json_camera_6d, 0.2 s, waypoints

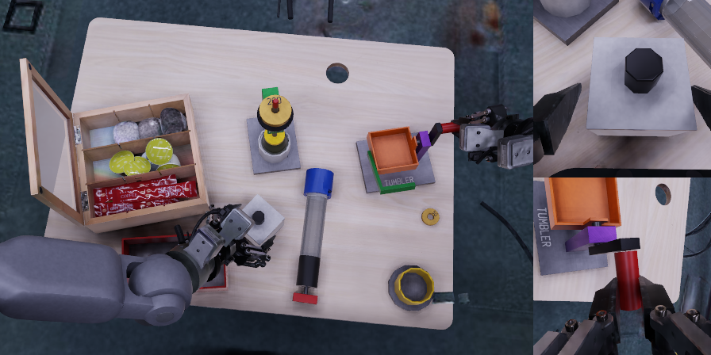R 337 -90 1067, -33 -19 92, -13 -96 -24, 19. L -19 84 1138, 48 -29 83, 74 65 -19, 87. Camera 1165, 0 -29 -96
{"right": {"position": [0.337, -0.090, 1.067], "rotation": [-0.933, 0.200, -0.298, -0.129, -0.962, -0.241], "gripper": 0.019}, "left": {"position": [-0.019, 0.084, 1.138], "rotation": [0.483, -0.700, -0.526, 0.735, 0.650, -0.191], "gripper": 0.087}}

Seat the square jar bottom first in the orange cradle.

{"right": {"position": [0.337, -0.090, 1.067], "rotation": [-0.936, 0.194, -0.294, -0.125, -0.963, -0.238], "gripper": 0.000}, "left": {"position": [-0.016, 0.083, 1.143], "rotation": [0.486, -0.696, -0.529, 0.728, 0.657, -0.196], "gripper": 0.088}}
